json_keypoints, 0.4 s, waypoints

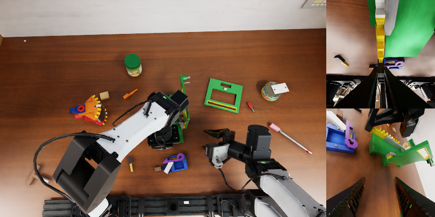R 223 -127 58, 46 72 -52, 79 -5 62, 61. L 199 30 68, -27 -3 -96, 9 -100 1, 13. Camera 67 31 785, 36 0 -93, -2 -100 -1
{"right": {"points": [167.9, -212.7, 120.7, 190.9, -124.5, 32.7, 254.8, -128.7, 82.7]}, "left": {"points": [232.1, 33.8, 183.6, 200.8, 13.7, 68.4, 197.9, 46.9, 68.2]}}

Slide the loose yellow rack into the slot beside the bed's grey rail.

{"right": {"points": [167.8, -212.6, 120.7, 190.5, -124.4, 32.4, 255.1, -128.7, 82.9]}, "left": {"points": [251.9, 35.9, 183.3, 220.8, 16.4, 68.1, 218.1, 46.4, 67.7]}}
